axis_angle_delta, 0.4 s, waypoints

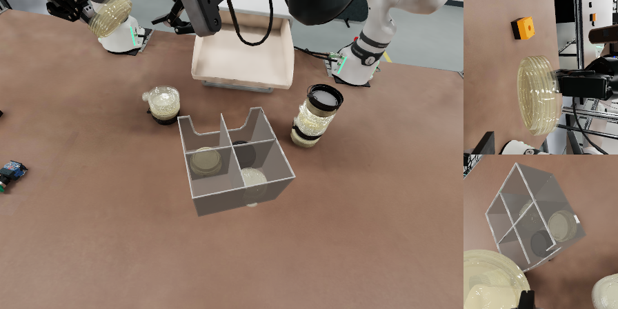R 485 -287 335, 18 73 -66, -16 -64 -75, 2. L 487 -174 391, -24 -86 -45, -11 -43 89, 64. Camera 932 5 567, -59 2 -81, -9 99 9

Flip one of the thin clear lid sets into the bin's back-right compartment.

right position: 0.0 0.0 0.0; rotation: -0.11 0.73 0.67 0.1; gripper: 0.0
left position: 1.4 -4.5 -0.6; rotation: -0.93 0.12 0.36 4.9; gripper: 6.4
